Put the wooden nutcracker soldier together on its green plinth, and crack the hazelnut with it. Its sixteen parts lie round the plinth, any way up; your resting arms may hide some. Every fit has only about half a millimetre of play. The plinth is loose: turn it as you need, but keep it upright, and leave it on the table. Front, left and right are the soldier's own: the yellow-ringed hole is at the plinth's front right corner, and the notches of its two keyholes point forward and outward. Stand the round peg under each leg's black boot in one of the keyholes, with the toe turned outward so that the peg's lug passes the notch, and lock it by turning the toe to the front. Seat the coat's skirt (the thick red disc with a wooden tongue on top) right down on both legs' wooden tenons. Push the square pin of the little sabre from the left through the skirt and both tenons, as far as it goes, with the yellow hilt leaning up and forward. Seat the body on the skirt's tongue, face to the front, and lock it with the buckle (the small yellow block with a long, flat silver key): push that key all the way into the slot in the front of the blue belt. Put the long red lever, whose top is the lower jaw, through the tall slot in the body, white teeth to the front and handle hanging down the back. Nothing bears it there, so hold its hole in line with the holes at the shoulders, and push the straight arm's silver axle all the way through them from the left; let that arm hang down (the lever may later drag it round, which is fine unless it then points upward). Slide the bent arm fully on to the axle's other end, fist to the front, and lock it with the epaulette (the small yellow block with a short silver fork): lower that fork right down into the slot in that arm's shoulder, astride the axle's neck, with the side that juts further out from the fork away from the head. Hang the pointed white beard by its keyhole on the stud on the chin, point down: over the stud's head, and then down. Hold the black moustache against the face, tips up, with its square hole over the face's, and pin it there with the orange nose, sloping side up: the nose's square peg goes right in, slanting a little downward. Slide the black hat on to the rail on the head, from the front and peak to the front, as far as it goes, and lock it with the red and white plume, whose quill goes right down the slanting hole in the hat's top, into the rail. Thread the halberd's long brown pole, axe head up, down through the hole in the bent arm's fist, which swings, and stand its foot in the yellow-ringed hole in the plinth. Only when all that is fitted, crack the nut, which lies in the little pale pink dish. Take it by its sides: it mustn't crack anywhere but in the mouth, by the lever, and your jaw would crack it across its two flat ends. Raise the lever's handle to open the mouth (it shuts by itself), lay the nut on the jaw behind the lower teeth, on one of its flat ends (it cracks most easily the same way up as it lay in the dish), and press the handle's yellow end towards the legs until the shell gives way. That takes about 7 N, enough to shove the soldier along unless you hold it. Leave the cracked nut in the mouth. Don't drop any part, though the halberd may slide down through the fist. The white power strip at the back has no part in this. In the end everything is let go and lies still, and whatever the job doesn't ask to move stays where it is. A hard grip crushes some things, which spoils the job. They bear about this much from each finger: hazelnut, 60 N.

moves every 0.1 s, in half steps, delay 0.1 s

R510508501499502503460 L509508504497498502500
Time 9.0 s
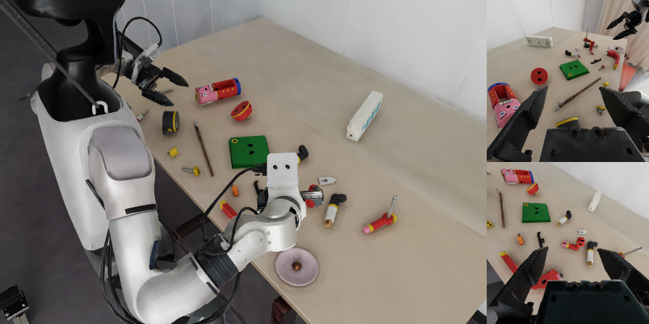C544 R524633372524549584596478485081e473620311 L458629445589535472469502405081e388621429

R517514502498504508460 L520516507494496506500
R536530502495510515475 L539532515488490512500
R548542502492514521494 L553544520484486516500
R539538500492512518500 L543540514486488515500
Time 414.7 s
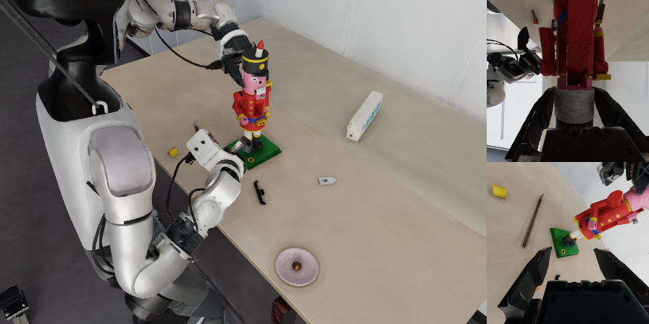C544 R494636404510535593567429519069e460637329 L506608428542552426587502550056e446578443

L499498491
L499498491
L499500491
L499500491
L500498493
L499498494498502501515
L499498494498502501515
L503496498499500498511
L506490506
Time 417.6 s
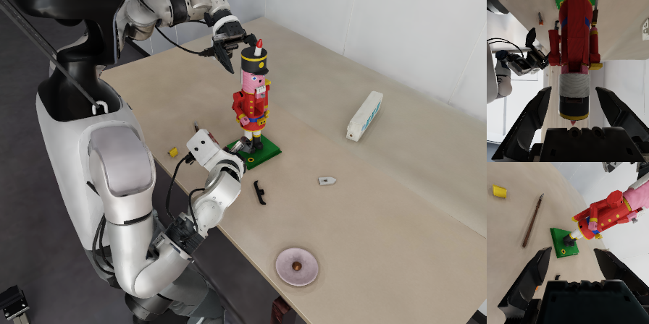C544 R494636404510535593567429519069e460637329 L502602435541551425587503549070e444580444

hold
hold
R505500497503496501510 L497500502496498500500
R509500492505492504510 L494500506491494501500
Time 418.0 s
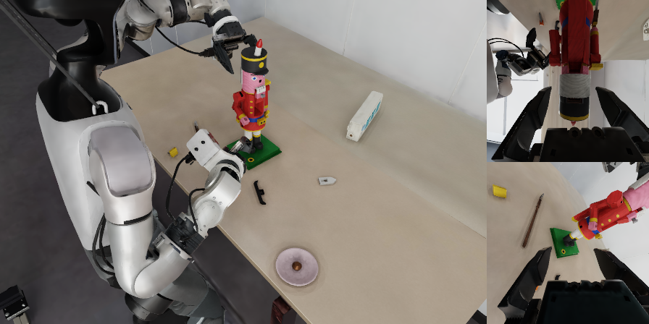C544 R494636404510535593567429520073e462637329 L501603435541551424587503549070e443580444

R520498486509484511505 L490500511481488499500
R527498482515476517500 L488498512471484498500
R534498478518472522500 L486498513464482498500
R537496476519470528500 L488496512460480498500
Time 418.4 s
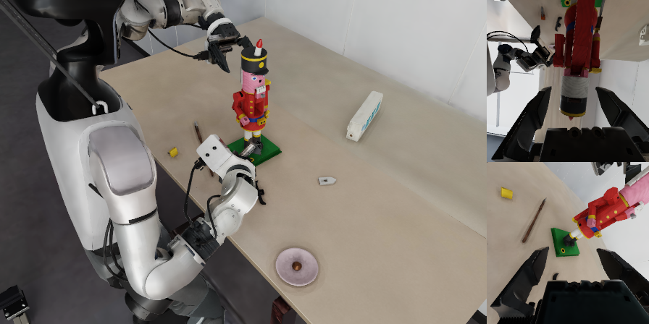C544 R498637402497531595569432524078e467636328 L499604438546543422583510555070e439581447

R536494479518470531500 L488494512458478499500
R537496481519470533500 L488494512458478499500
R535496484516474535500 L488496512457478502500
R531500486515474538500 L490498511458478504500
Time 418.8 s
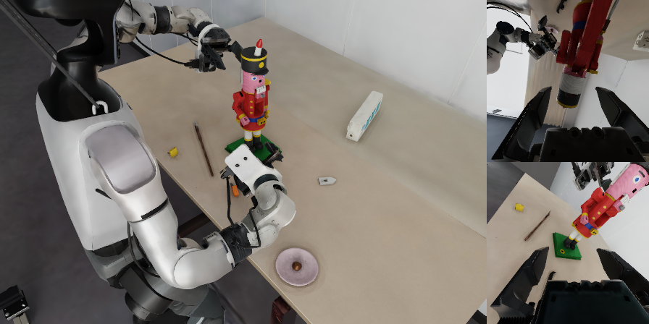C544 R504636400474519595574442532078e478633332 L495605441557525422574525562070e433584450

R528500493510478541500 L490498511458476504500
R528500500508482542500 L492498509457476506500
R520502511503488545500 L492500507457478506500
R517502520501494546500e531478537 L492500507458478508500
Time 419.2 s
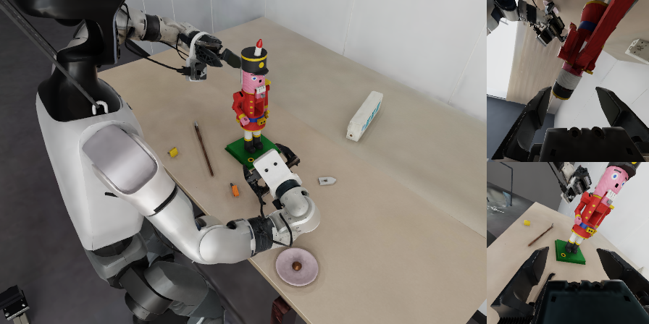C544 R508636400458506591581458540078e487630341 L493607444568509427563544564070e426586451

R508504534497502546500e515488517 L492502509459478510500
R505502544495508542500 L492502509458478511500e464516502
R496500560492518537500 L493506508457480514500e466516501
R487496570491524533500 L494500506458480511500
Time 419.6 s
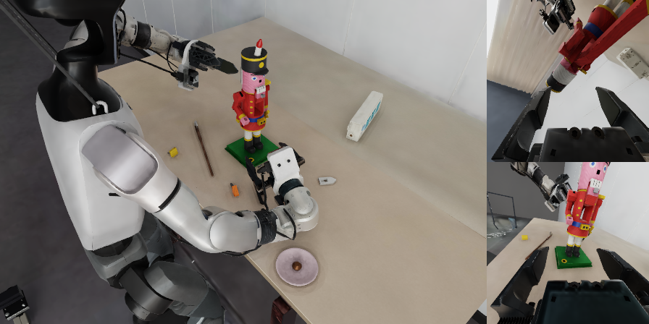C544 R510637406460496592590482539078e488629344 L490610447577499437549563560070e420588452

R479496575491526524500 L498496504459482510500
R477494576491528517500 L494504506459480513500
R480494560493524508500 L494508506458482515500
R484494544496518505500 L494510506456482516500
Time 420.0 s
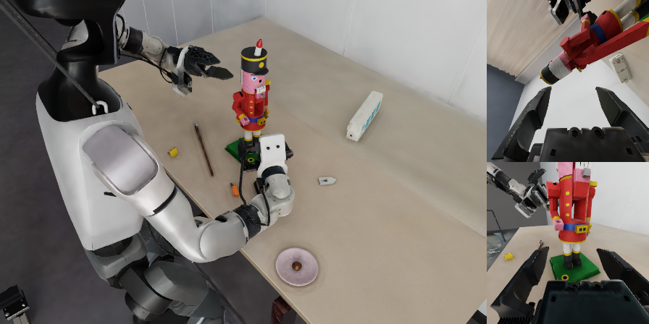C544 R506637418477496597597499523078e484632343 L488611448585492448537580548070e416589452

R494494525498508501500 L496514505457482518500
R497494511 L493518504456484519500
R502496503 L492518502456484519500
R502494503 L493520504457484521500
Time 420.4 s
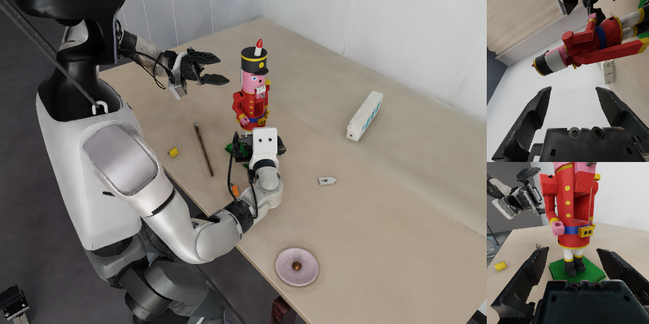C544 R505638422482498598598502518078e482633343 L486614449591490461522594528070e412589451

R502494503 L494520501457486521500
R502494503 L496522500456488519500
R501496502 L496524500454488520500
L496526500454488520500
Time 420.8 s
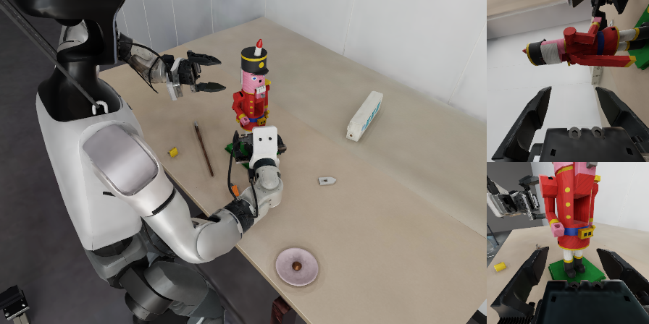C544 R505637422482497598598502518078e482633343 L485618449595493469510599508070e411589451

L496526498454490520500
L495528496454490520500
L497528495454492520500
L498530492453492518500
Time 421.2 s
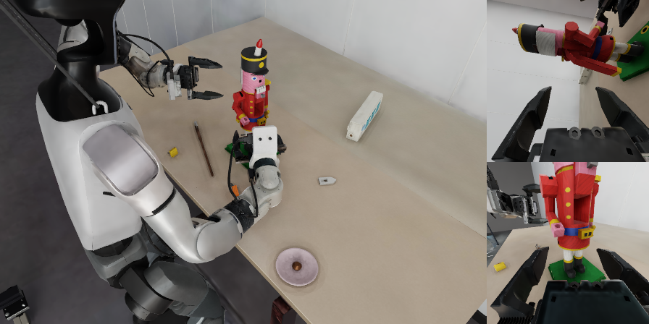C544 R505637422482497598598501518078e482633343 L485622449597497477499599483070e410590451

L498532492453492518500
L498534489452494517500
L500534488452496517500e500522500
L502534487451496515500e501526502
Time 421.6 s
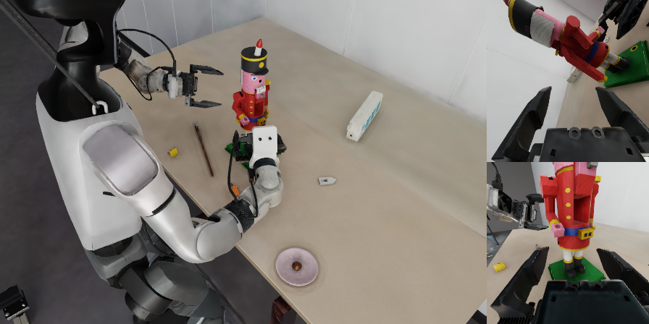C544 R505637422482497598598501518078e482633343 L484628447598502481490590458070e411591451

L504528491451494512500
L509522488452496509500
L505530485452496509500
L504532486457496509500
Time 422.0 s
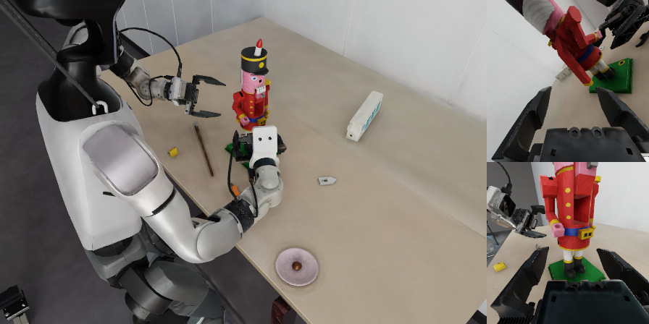C544 R505637422482497598598501518078e482633343 L485633445598505483485574434070e412596451

L503526489466496506500
L502522492473498504500
L501520490477498504500
L501518490479498503500
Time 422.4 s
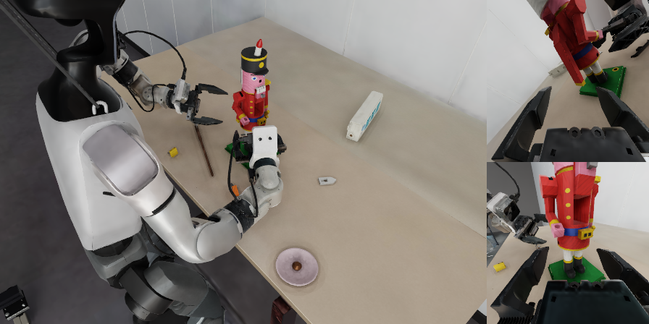C544 R505637422482497598598501518078e482633343 L486638443599505484484560421070e414600451

L501518490480498502500
L499514491485500502500
L500514493486500504500
L499514491484500505500
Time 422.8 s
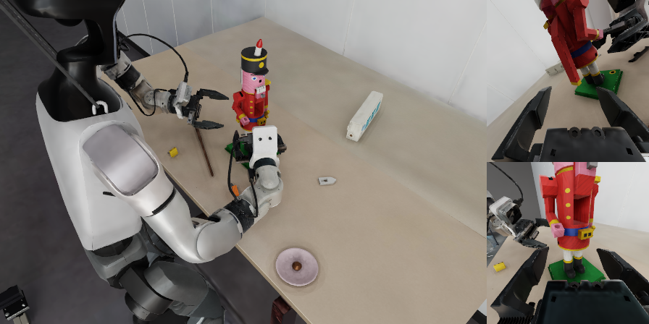C544 R505637422482497598598501518078e482633343 L486640442599504484484552416070e416602451

L499514491486498504500
L497508495492498502500
L497506495
L497504495
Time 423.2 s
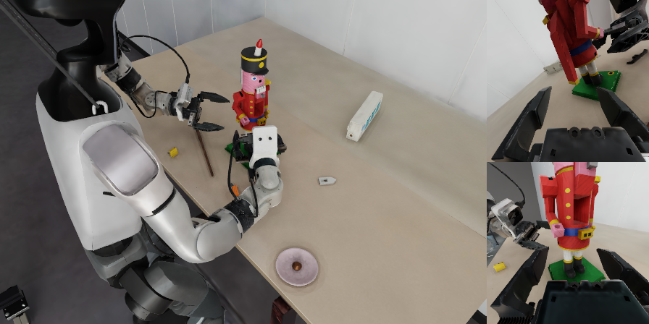C544 R505637422482497598598501518078e482633343 L487641441599504484484548414070e416603451

L497504495
L497506495
L496504498
hold
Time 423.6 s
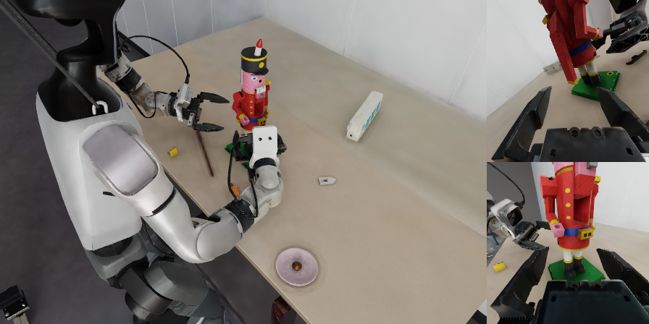C544 R505637422482497598598501518078e482633343 L486642441599505484484547413070e416603451

hold
hold
hold
R501498506499498498500
R501498513499496498500
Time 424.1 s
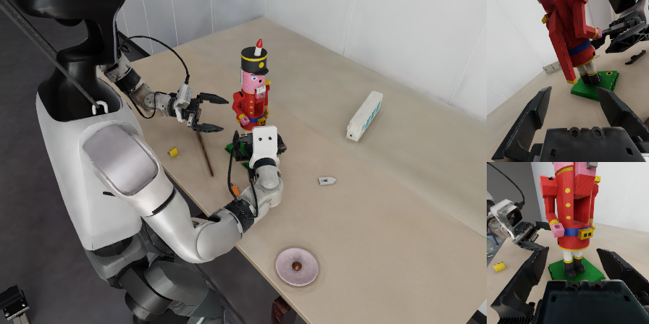C544 R505637423482497598598501518078e482633343 L486642441599505484484547413070e416603451

R500502521496494498500
R499508522495492499500
R498510520495492499500
R497512518496496500500
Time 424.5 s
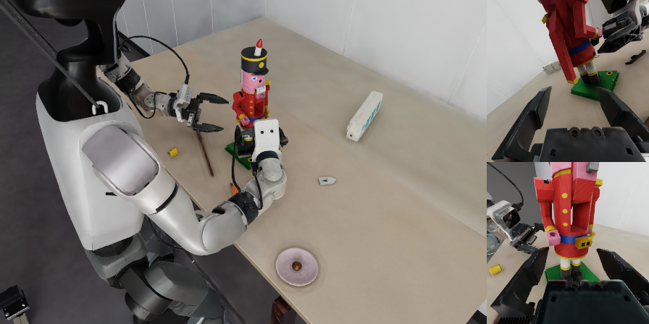C544 R505635426479498598598499521078e484632347 L486642441599505484484547413070e416603451

R496510516
R493508516
R495506512
R494508510
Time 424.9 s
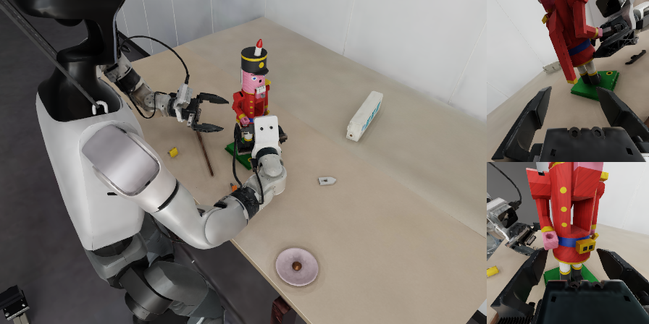C544 R505636429478499597597499522078e485632350 L486642441599505485484547413070e416603451

R497508511
R498506508
R498506504
R497506502498498501474
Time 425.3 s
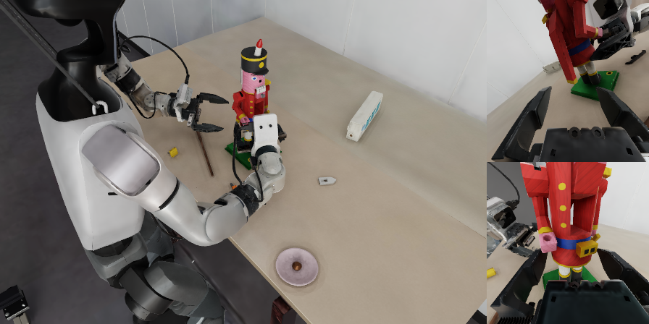C544 R505636430478499597597499522078e485632351 L486642441599505485484547413070e416603451

R496504500498498501474
R497504499498498501485
R500504500498500501491
R500504500498500501491
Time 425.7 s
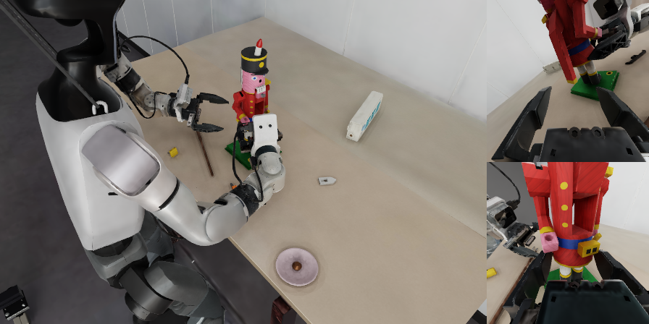C544 R504636431477499597597499523062e485632351 L486642441599505485484547413070e416603451

R500504500498500501490
R500504500
R500504500
R500504500
R500504500
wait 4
R499504498498504501490
R499504498498510501490
R498502497498520501490
R497502495500528500490
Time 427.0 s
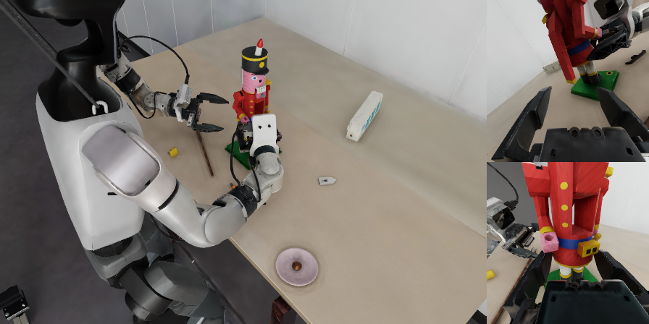C544 R504636431483498598598500517062e483633349 L486642441599505485484547413070e416603451

R494502494499536498490
R494502494499540498490
R494502494497540499490
R494502494497538499490
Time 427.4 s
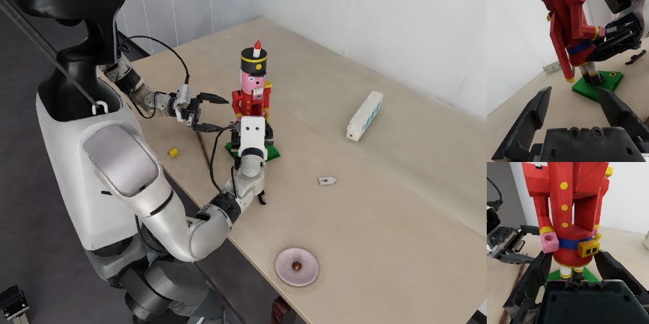C544 R504636430506498600600500494062e476636345 L486642441599505485484547413070e416603451

R494502494497528499490
R495502496499520498490
R498502497499510498490
R498504497
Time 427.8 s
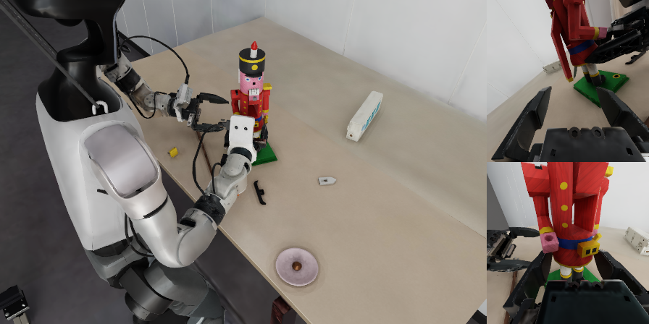C544 R503636429519499598598500481062e472638344 L486642441599505485484547413070e416603451

R498504497
R498504497
R499504498
R499502498
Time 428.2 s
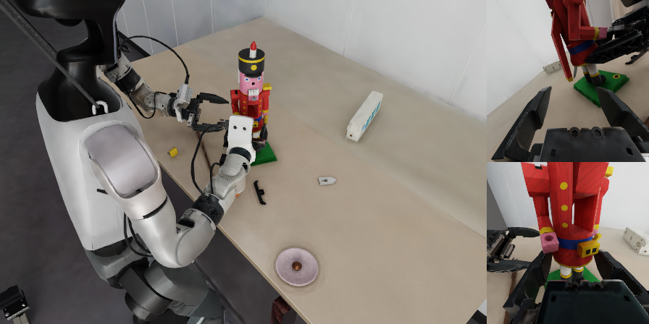C544 R503636429520498598598499480062e471638344 L486642441599505485484547413070e416603451

hold
hold
hold
hold
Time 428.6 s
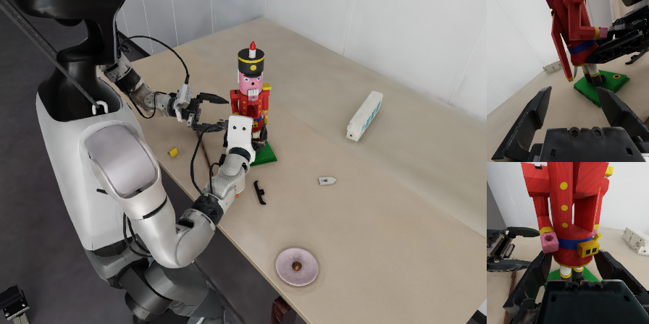C544 R503636429520499598598499480062e471638343 L486642441599505485484547413070e416603451

R500502500498500501515
R500502500498500501515
R498496501502500499510
R498484504507498496500
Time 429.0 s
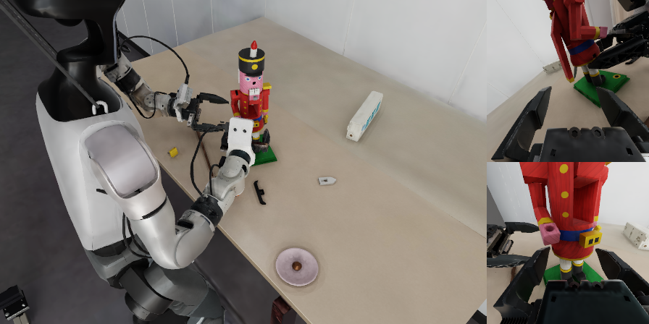C544 R503639428521502598598500479075e471638343 L486642441599505485484547413070e416603451

R499484503505498497500
R499492503
R499496503
R497496495
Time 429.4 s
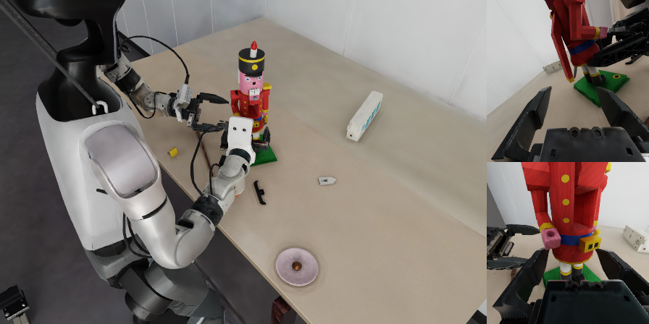C544 R503637429521500598598499479075e471638343 L486642441599505485484547413070e416603451

R495498484
R493498472
R494498466
R495496468
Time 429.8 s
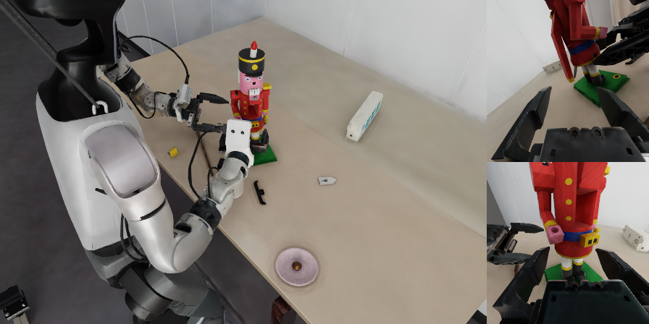C544 R502637426520501598598499480075e470638341 L486642441599505485484547413070e416603451

R497494474
R500494479
R501494481
R501496481
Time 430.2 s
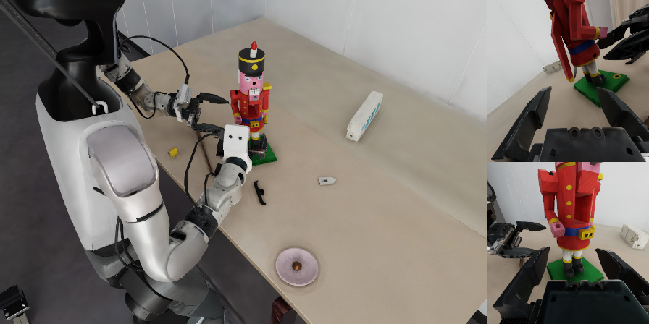C544 R501637422520501598598499480075e468638337 L486642441599505485484547413070e416603451

R500498479
R498498480
R500496484
R501496490
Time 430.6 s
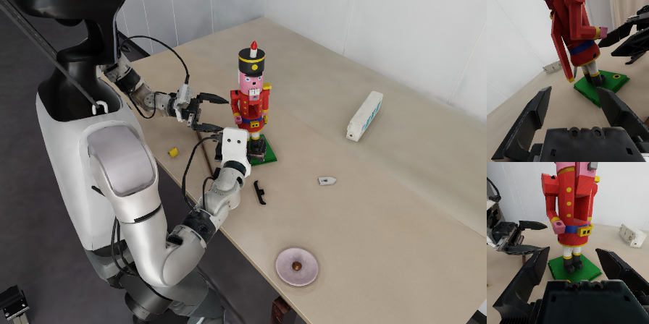C544 R500637419520500598598499480075e467638334 L486642441599505485484547413070e416603451

R503496494
R502498496
R502500496
R502500496
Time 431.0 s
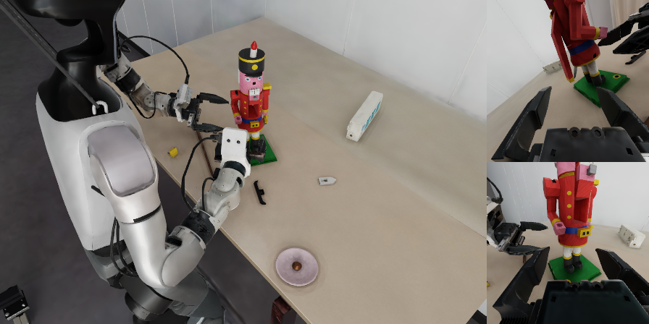C544 R500637418520500598598499480075e467638334 L486642441599505485484547413070e416603451

R504502495
R502500496
hold
hold
hold
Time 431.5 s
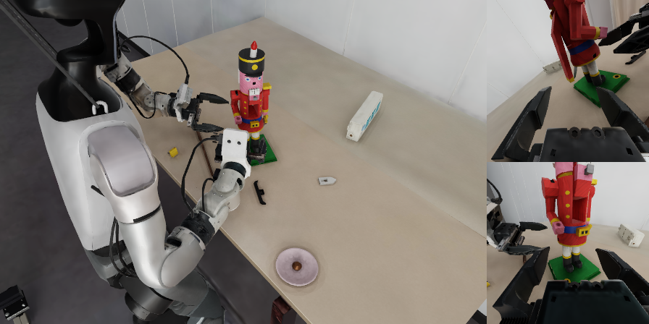C544 R501637418520500598598499480075e467637333 L486642441599505485484547413070e416603451

hold
R503496498497496499460
R505492497495492499460
R511484496488482495460
R517476493483476494460
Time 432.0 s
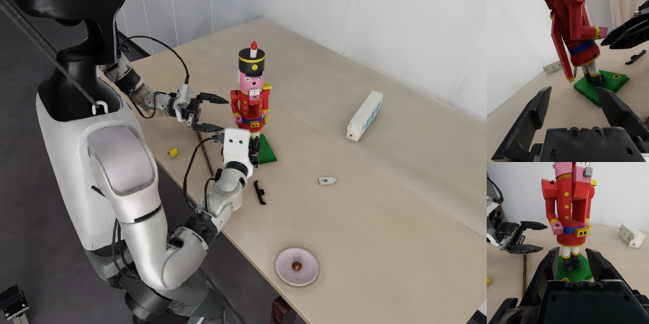C544 R501636417515503599599497485030e471636332 L486642441599505485484547413070e416603451

R520472491480472493470
R521472488478472494488
R517478490484480496500
R514484492487486498500
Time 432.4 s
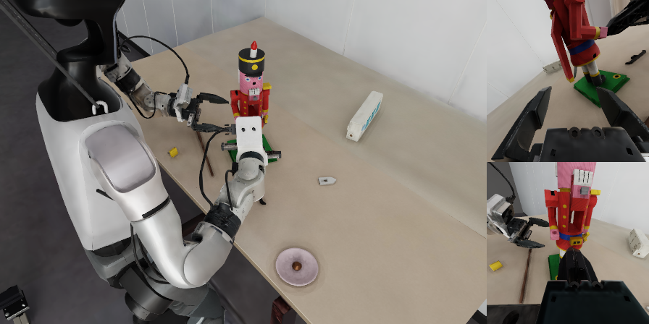C544 R504631416500513599600491501000e479632331 L486642441599505485484547413070e416603451

R510492497496494500500
R511494498
R511498498
R511496498
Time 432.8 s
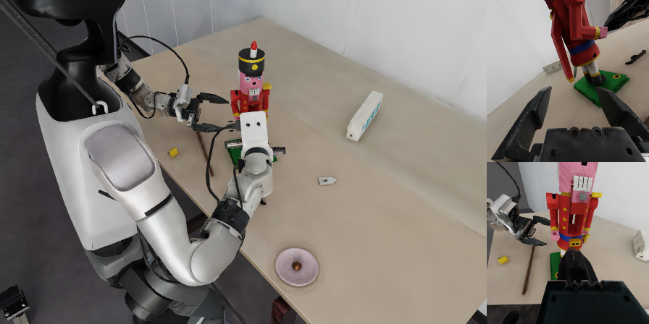C544 R504630415494517598599491507000e482630331 L486642441599505485484547413070e416603451

R511496498
R511496498
R509498499
R505498501
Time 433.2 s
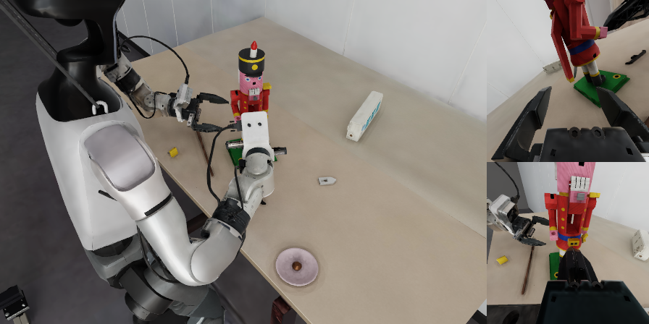C544 R505630415495517598599492506000e483630331 L486642441599505485484547413070e416603451

hold
hold
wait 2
R501498506
R500498512498502501500
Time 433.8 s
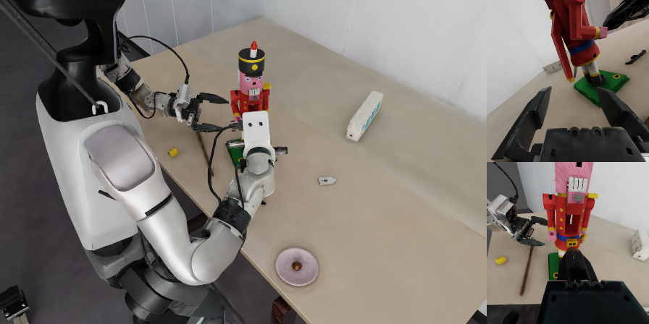C544 R505630415495517599599491506000e483630331 L486642441599505485484547413070e416603451

R500500516
R496506516
R491504517
R493508516
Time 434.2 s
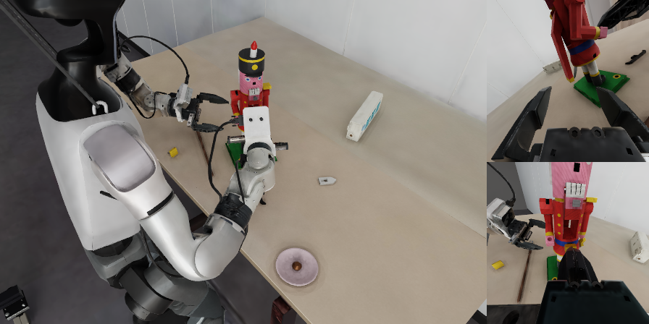C544 R506629418496516599600492505000e484630333 L486642441599505485484547413070e416603451

R495508515
R494510513
R495508507
R496508505
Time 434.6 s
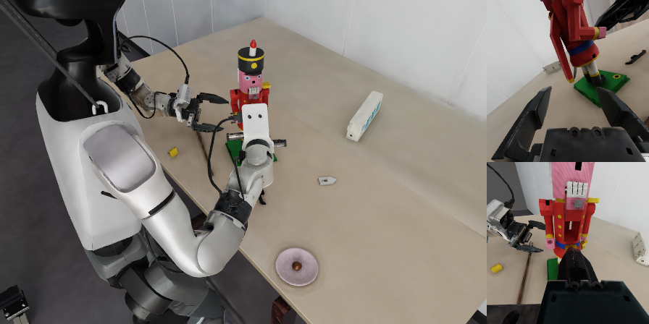C544 R505629420496516599600492505000e484630335 L486642441599505485484547413070e416603451

R499508494
R500508484
R500506477
R503498477
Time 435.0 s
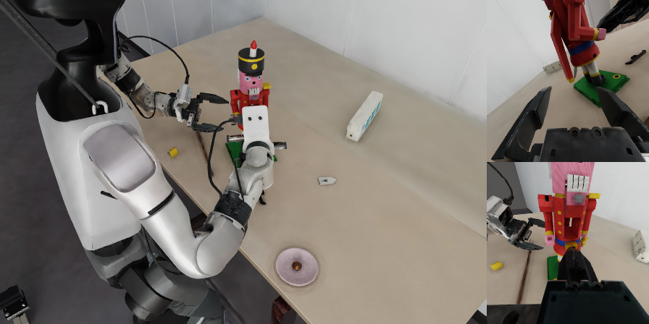C544 R506630418497518598600492505000e484630334 L486642441599505485484547413070e416603451

R501494481
R499496482
R499496482
R499496482
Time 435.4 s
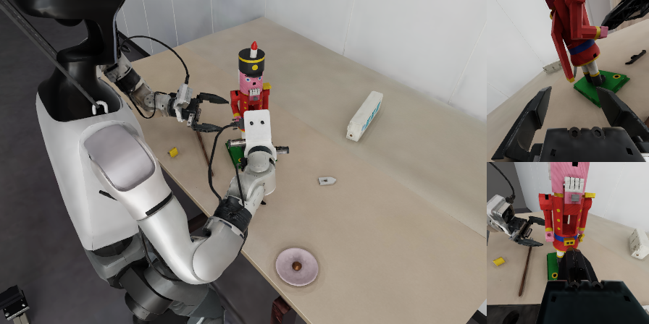C544 R506630415497518598600492505000e483629331 L486642441599505485484547413070e416603451

R502496483
R498498489
R497498495
hold
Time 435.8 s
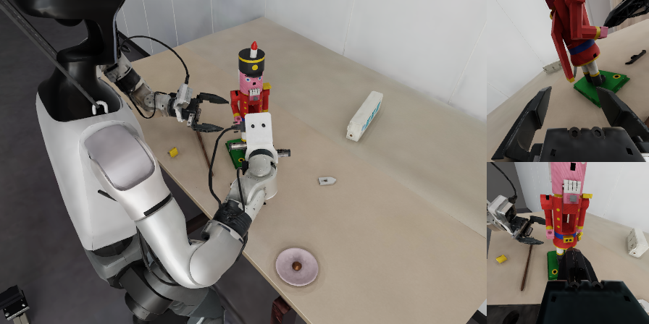C544 R507629413497518598600492505000e483629329 L486642441599505485484547413070e416603451

hold
hold
hold
hold
hold
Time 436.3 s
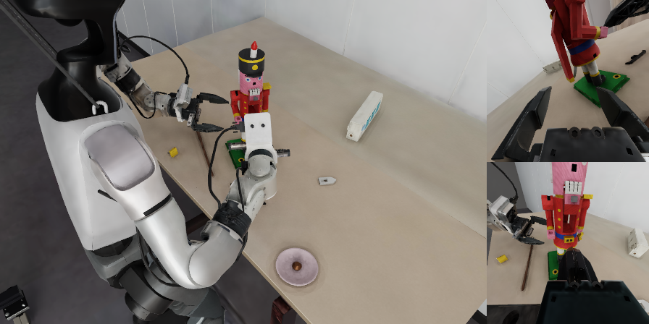C544 R506629413497518598600492505000e483629329 L486642441599505485484547413070e416603451

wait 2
R487502498497496499540 L503492501502506499500
R474502495495492499540 L504484500505510497500
R447504492486482496530 L507464505511518496500
R425506490481476495511 L511450507518524494500
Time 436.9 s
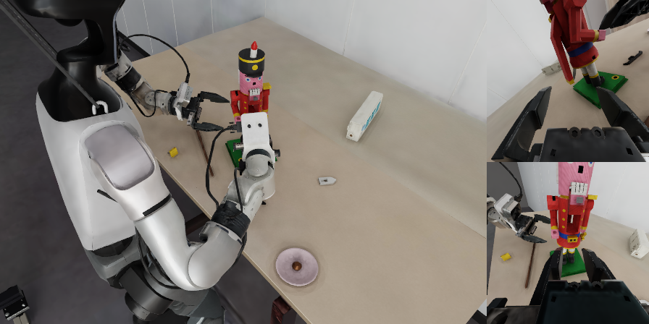C544 R503629411493520598599490509039e483628327 L487639440598504479479549415070e416602451

R439506494485480497500 L508460507513518495500
R437512495484478496500 L508460507514520496500
R428516496479474496500 L511450507520524495500
R435514496481476495500 L511450510518520494500
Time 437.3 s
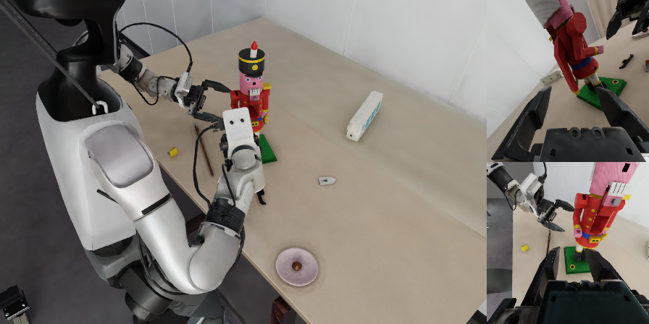C544 R493630410482529594597488522041e484626325 L488633441594504467470557423070e417598452

R432518498479474496500 L511446510521522497500
R427524501475470494500 L513434511526524497500
R444520500481476495500 L512448512520518495500
R445526502478476494500 L510454513520514498500
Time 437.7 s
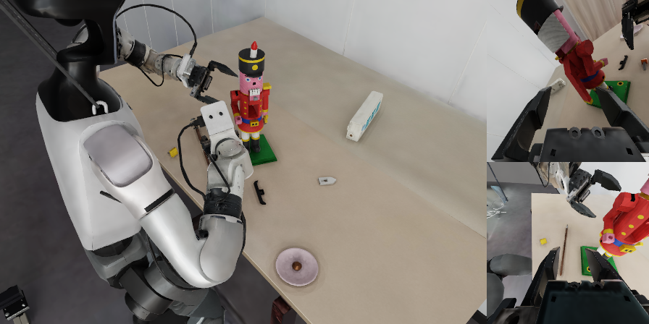C544 R481631410468541586591487539041e488623327 L490623443588508454461567437070e419593452

R441534506475472494500 L512446512524516498500
R434540513470466492500 L515444510521516497500
R437550516467464491500 L509460511515510498500e506494499
R451556519466468490500 L507476508508504498500e502502499
